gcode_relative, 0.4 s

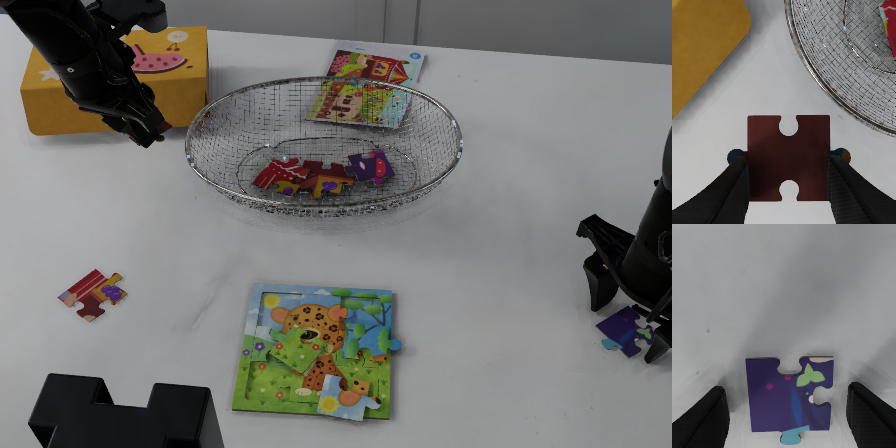R 338 -297 13, 1 0 -100, -76 -65 -1, 64. L 459 230 103, 26 -16 -95, -57 -82 -2, 43. Camera -116 -72 616, 67 10 -74, 14 -99 0

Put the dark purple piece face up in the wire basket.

T1 G91 G1 X-1.2 Y0.4 Z-4.7 A0.0 B0.0 C0.0 S64.2
T2 G91 G1 X15.4 Y-53.1 Z7.2 A0.0 B1.3 C-0.2 S38.4
